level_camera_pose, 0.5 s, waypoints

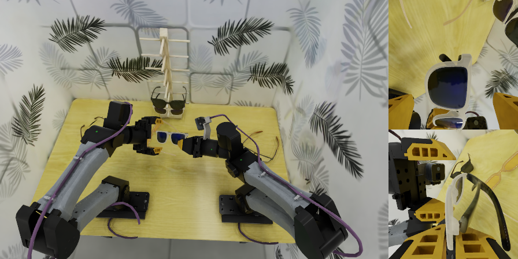R -47 687 360, -92 25 30, 37 79 48, 5. L -127 696 395, 64 68 36, 5 -51 86, 76. Camera 871, 0 86 52, 100 0 0
R488672340408525530537579548005 L468674349564568536505449586076

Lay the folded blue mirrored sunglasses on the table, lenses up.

R488672340408525530537579548000 L469678350562570536505451587077
